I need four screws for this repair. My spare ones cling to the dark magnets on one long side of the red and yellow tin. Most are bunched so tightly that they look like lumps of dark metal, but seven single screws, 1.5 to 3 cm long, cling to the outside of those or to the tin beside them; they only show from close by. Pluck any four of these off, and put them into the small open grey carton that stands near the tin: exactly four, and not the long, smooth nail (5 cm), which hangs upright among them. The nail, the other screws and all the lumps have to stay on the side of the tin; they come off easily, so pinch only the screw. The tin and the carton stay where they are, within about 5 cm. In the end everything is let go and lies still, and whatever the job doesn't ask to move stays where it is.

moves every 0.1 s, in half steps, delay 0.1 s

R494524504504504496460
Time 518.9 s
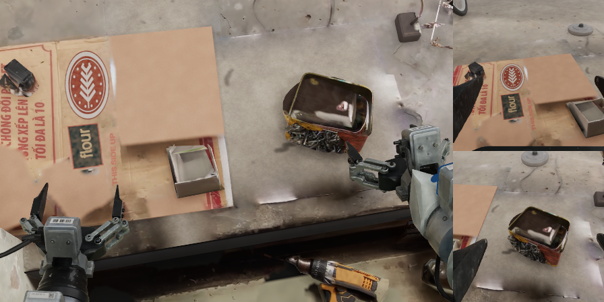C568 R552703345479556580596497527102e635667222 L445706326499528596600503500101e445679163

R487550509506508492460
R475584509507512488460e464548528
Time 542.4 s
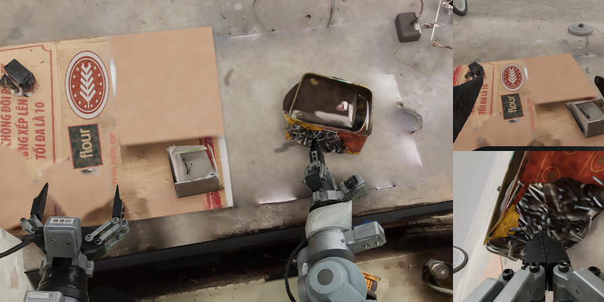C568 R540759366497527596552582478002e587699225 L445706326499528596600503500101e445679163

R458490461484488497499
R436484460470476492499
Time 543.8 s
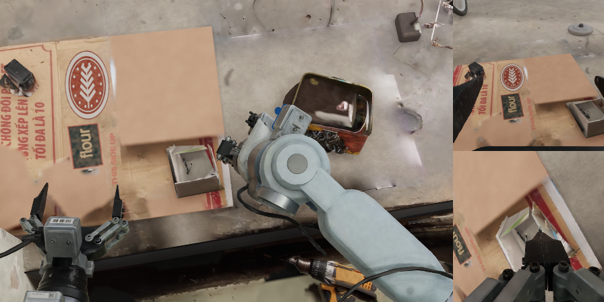C568 R491750354466587536584545470002e583696263 L445706326499528596600503500101e445679163

R446514497475480490499e456466592
R464514502482486493499e481462579
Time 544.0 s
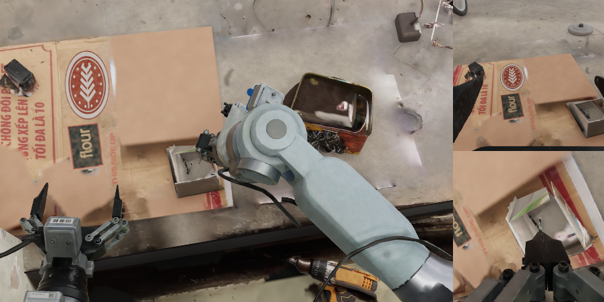C568 R485751353465590525587541474002e577695270 L445706326499528596600503500101e445679163

R492514504492494494500
R502508502
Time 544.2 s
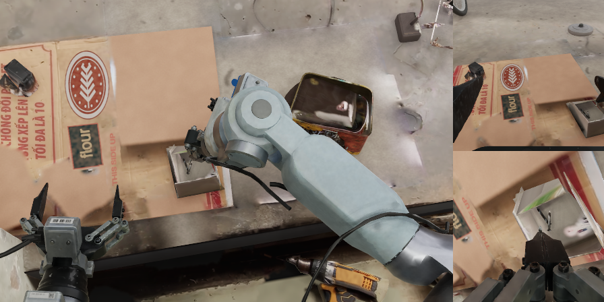C568 R480752353466592518589538475002e575691278 L445706326499528596600503500101e445679163

R502506496
R500504498
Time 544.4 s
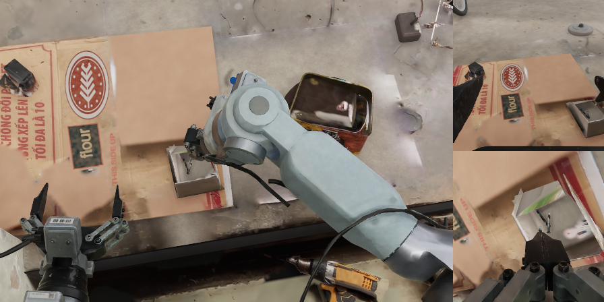C568 R480752354467593517590537476002e574690280 L445706326499528596600503500101e445679163

R500504498
R500504498
hold
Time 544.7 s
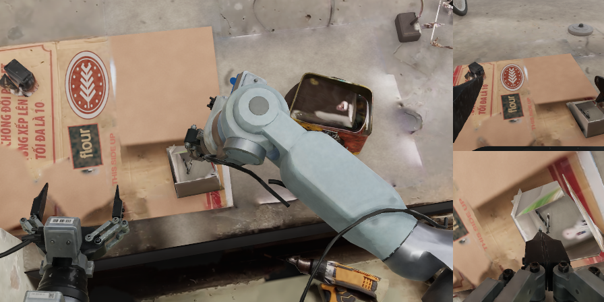C568 R480753354467593517590536476002e574690280 L445706326499528596600503500101e445679163

hold
R496522498
R494544500
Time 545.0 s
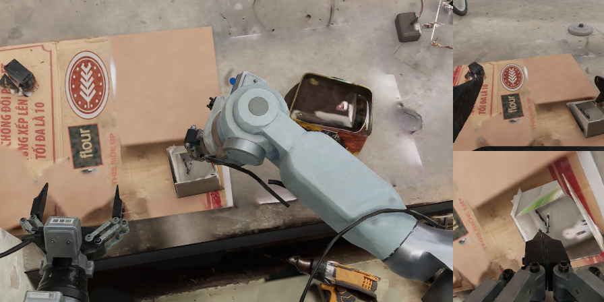C568 R480753354467593517590536476002e574690280 L445706326499528596600503500101e445679163

R498550498e513488519
R500544500e517482525
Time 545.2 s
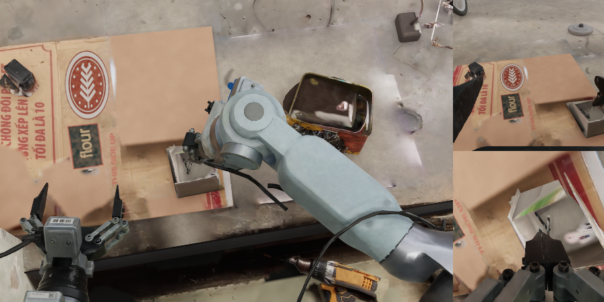C568 R479758353466593517590537475002e574690280 L445706326499528596600503500101e445679163

R506522506
R502506502
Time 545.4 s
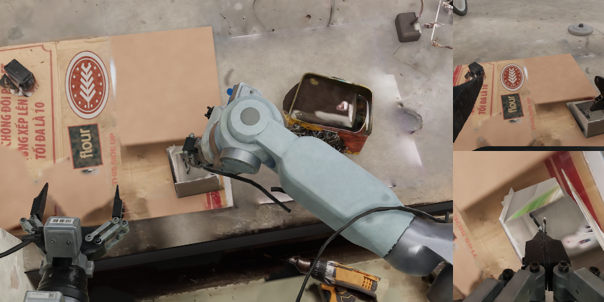C568 R479762353467593517590536475002e576688282 L445706326499528596600503500101e445679163

hold
R502498504
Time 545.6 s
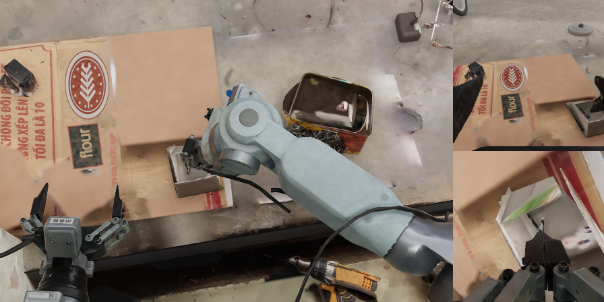C568 R479762353467593517590536475002e576688282 L445706326499528596600503500101e445679163

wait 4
R500500500500500500514
R500500500500498500511
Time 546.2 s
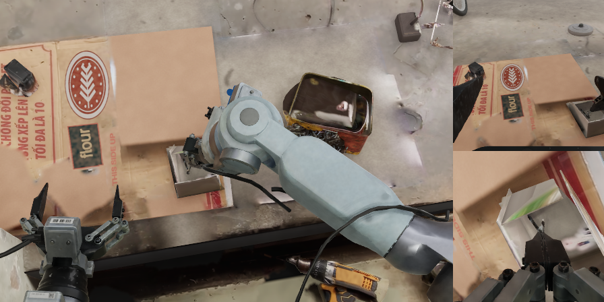C568 R479762354467593517590536475003e576688283 L445706326499528596600503500101e445679163

R500500500500498500509
Re507492510
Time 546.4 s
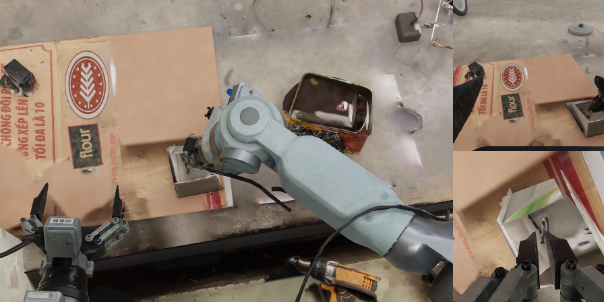C568 R479762354467593517590536476010e576688283 L445706326499528596600503500101e445679163

Re507492510
hold
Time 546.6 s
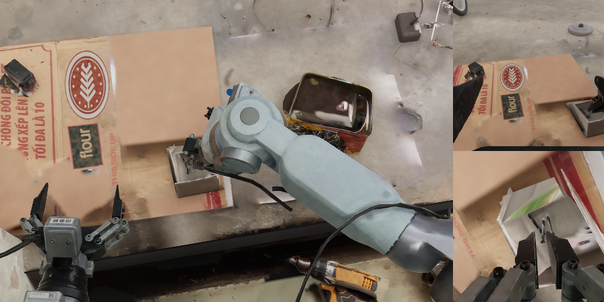C568 R479762354467593516590536476012e576688283 L445706326499528596600503500101e445679163

hold
hold
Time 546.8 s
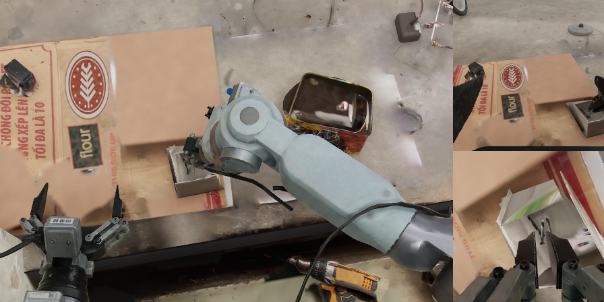C568 R479762354467593517590536476012e577687284 L445706326499528596600503500101e445679163

hold
R506474498504506502500
R514448501510510505500
R526442502521516509500
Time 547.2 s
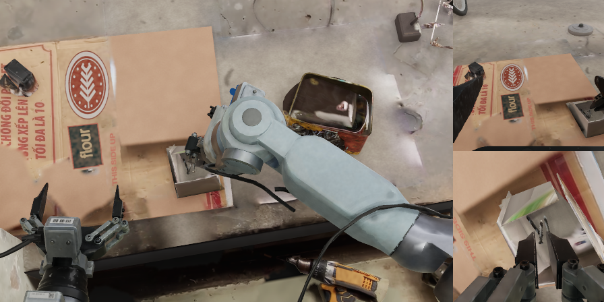C568 R481759354467593519589537474012e579688283 L445706326499528596600503500101e445679163

R536452500529522514500
R545470491529526516500
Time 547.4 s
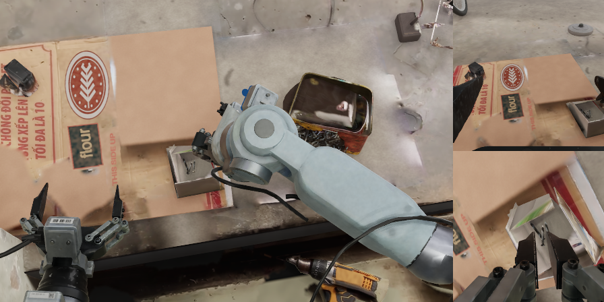C568 R485754356466589530586542471012e585689278 L445706326499528596600503500101e445679163

R545474493529526516500e570512428
R550482495529526516500e562508428
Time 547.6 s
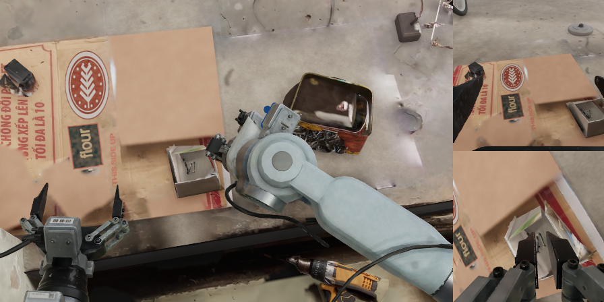C568 R490751356465583544580550468012e592691271 L445706326499528596600503500101e445679163

R552488495531524514500
R555496493529526514500
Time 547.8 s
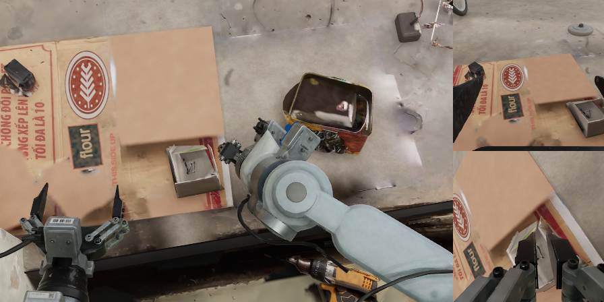C568 R495749357466577553576556467012e597691266 L445706326499528596600503500101e445679163

R554498495529526516500
R558502498529526514500
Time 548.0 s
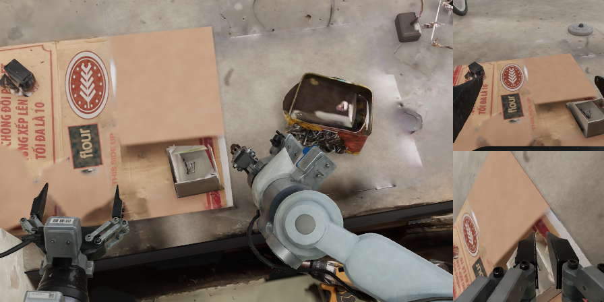C568 R502748358468566568568566467012e602692256 L445706326499528596600503500101e445679163

R560506498527528514500
R560512502527528514500
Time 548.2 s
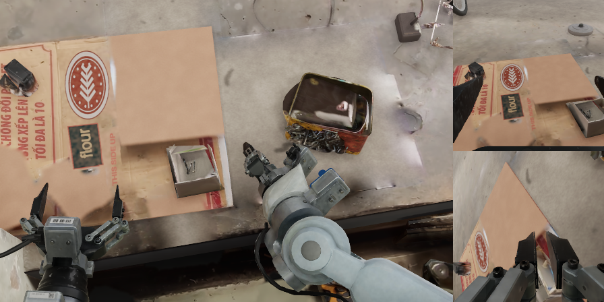C568 R508747358472556578561573469012e604693249 L445706326499528596600503500101e445679163

R562516504527528512500
R564522504527528512500e449524409
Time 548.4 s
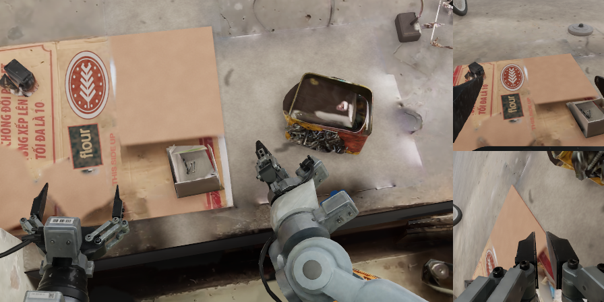C568 R514747359478546586554580472012e602694242 L445706326499528596600503500101e445679163

R564526504529528512500e428528405
R568540502525532514500
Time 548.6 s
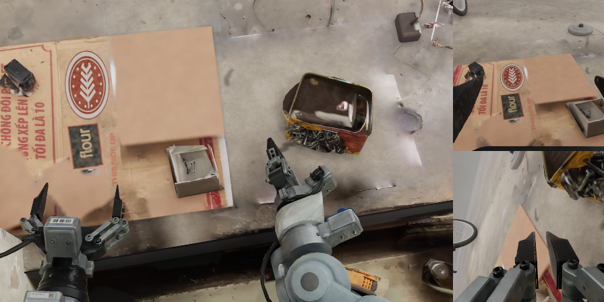C568 R519747360484534593547585477012e597697234 L445706326499528596600503500101e445679163

R566546506525530512500
R542542507522522507500e413518473
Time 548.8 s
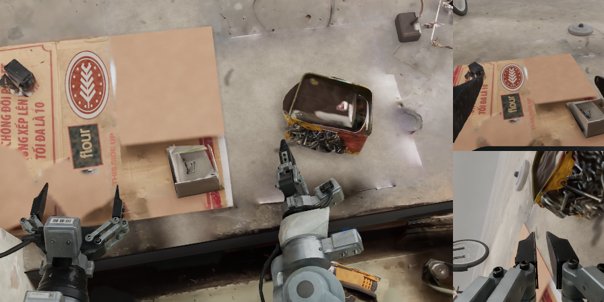C568 R525749361492523597540590482012e589699228 L445706326499528596600503500101e445679163

R528544504514516505500e419514481
R516530499504510502500
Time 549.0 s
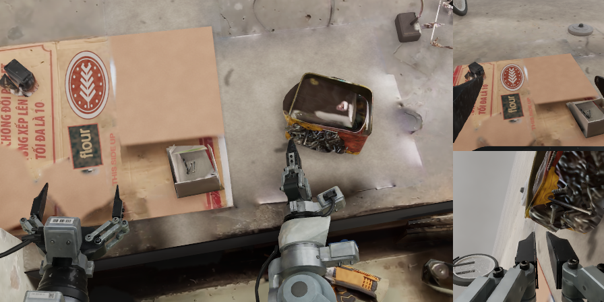C568 R528752362498515599536592487012e581700225 L445706326499528596600503500101e445679163

R512516499
R504500502
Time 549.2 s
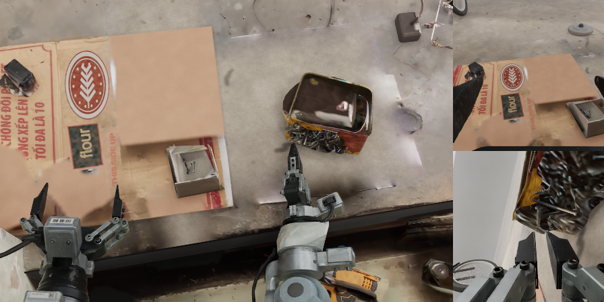C568 R530755361501514599535593486012e577701225 L445706326499528596600503500101e445679163

hold
hold
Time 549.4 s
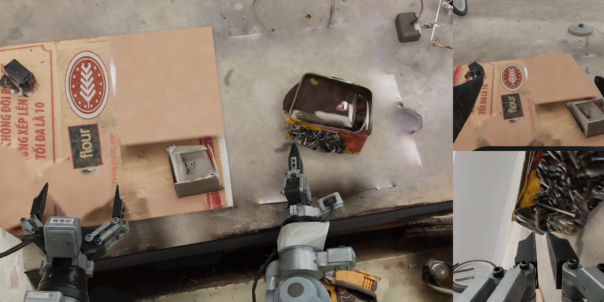C568 R530755361501514599535592486012e577701225 L445706326499528596600503500101e445679163

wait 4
R502500506
R503500512
R505500514
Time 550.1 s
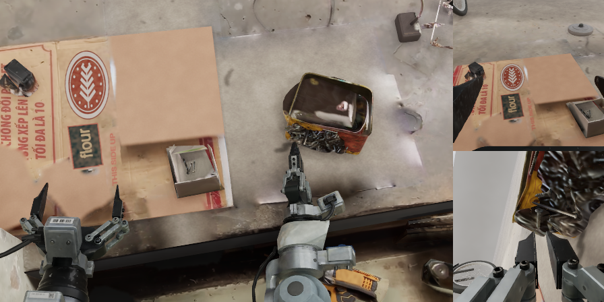C568 R530755362502514599535592486012e577701225 L445706326499528596600503500101e445679163

R505500514
R503502512
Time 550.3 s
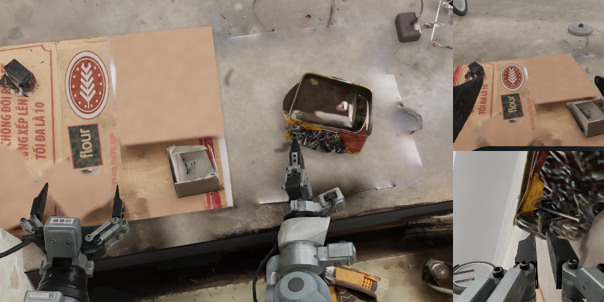C568 R531755364502514599535593486012e577701226 L445706326499528596600503500101e445679163

R505502514
R505502514
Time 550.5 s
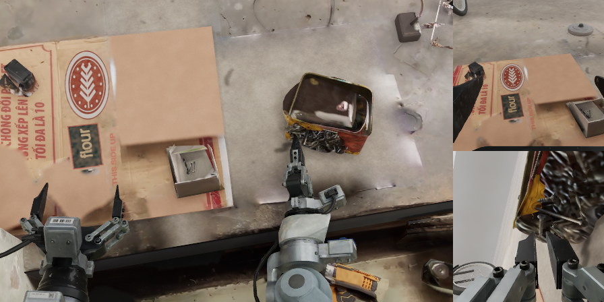C568 R531755365502514599535593486012e577701227 L445706326499528596600503500101e445679163

R505500514e492502504
R503502512e492502502
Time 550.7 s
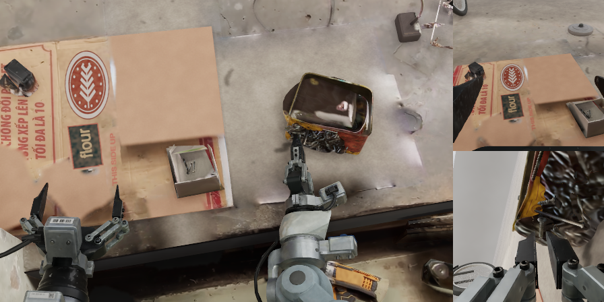C568 R531755366502514599535592486012e577701228 L445706326499528596600503500101e445679163

R504502508
R504502508
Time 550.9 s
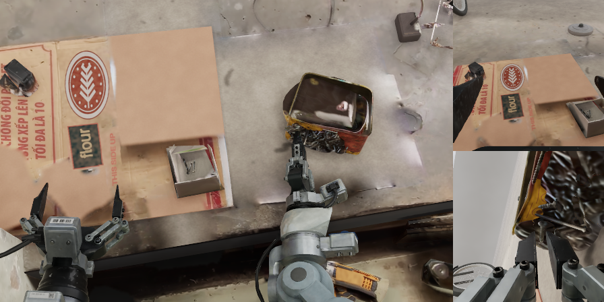C568 R532755367502514599535592486012e576702228 L445706326499528596600503500101e445679163

R502502506
hold
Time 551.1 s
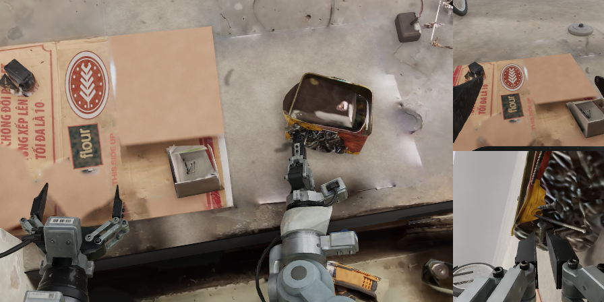C568 R532755368502514599535592486012e576702229 L445706326499528596600503500101e445679163

hold
hold
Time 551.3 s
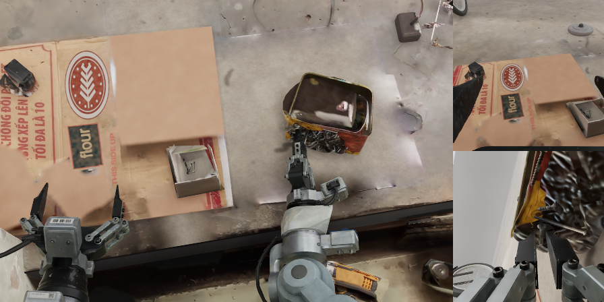C568 R532755368502514599535592486012e576702229 L445706326499528596600503500101e445679163

R500500500500500502488
R500500500500500500488
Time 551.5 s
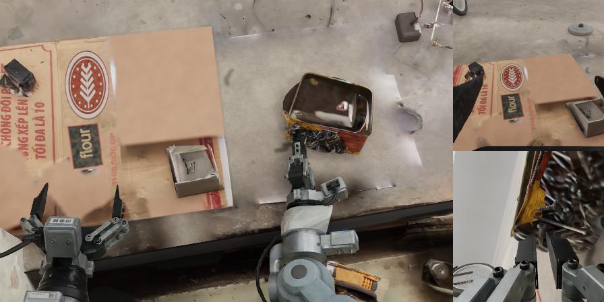C568 R532755368502514599535593486009e576702229 L445706326499528596600503500101e445679163

R500500500500500500494
hold
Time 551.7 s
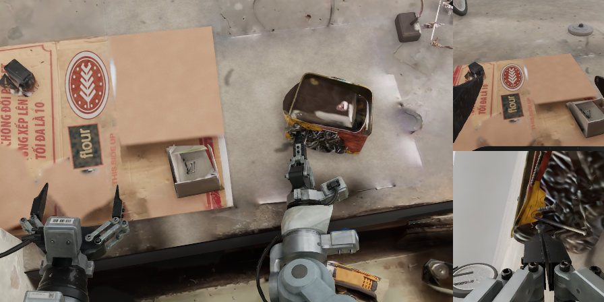C568 R532755368502514599535593486003e576702229 L445706326499528596600503500101e445679163

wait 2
R493498486
R486498473
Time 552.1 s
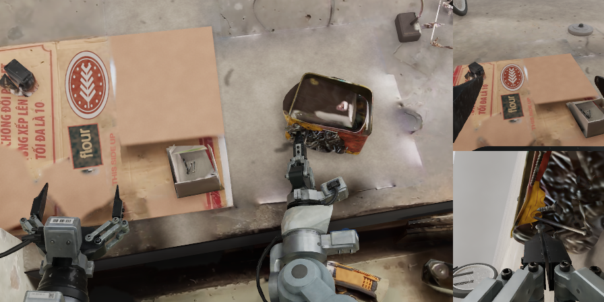C568 R532755368502514599535593486003e576702228 L445706326499528596600503500101e445679163

R468496464486488495498
R456492463473478490498
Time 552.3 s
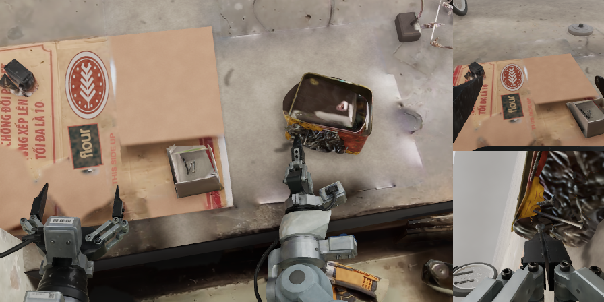C568 R530756365501517599536592484003e577701227 L445706326499528596600503500101e445679163

R450476473471474490498
R437470478470474492498
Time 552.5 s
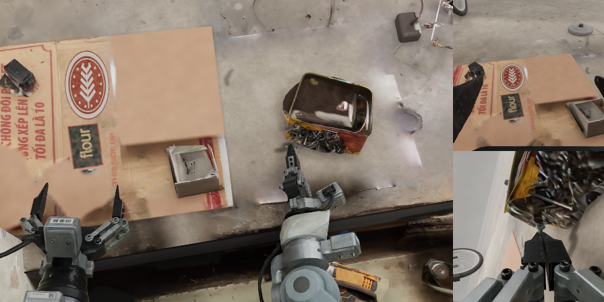C568 R527757362494529596542588476003e584700226 L445706326499528596600503500101e445679163

R435470484470474492498e537492520
R436468492470476492498e528496536
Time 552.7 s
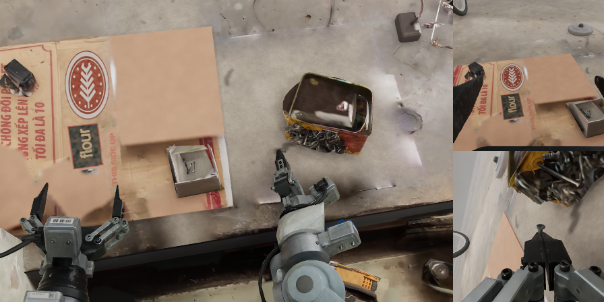C568 R521756359486541590548583470003e589699227 L445706326499528596600503500101e445679163

R438470496471476490498
R436472498473474490498
